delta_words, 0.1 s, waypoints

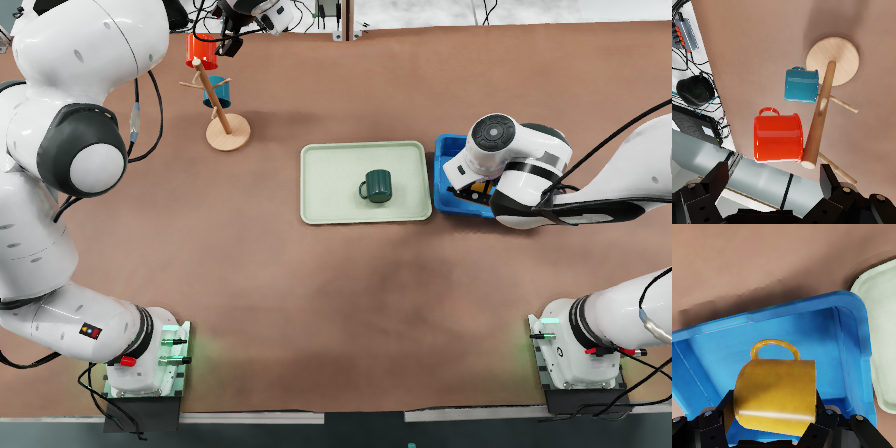R 349 918 481, 26 94 23, -92 16 37, 73. L -292 697 746, -64 75 17, 9 30 -95, 89. Camera 1043, -2 93 37, 100 2 0

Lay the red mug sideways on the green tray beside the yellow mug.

R left 35 up 44 away 24 tipnear 1 ccw 2 close 40 L right 0 tipaway 0
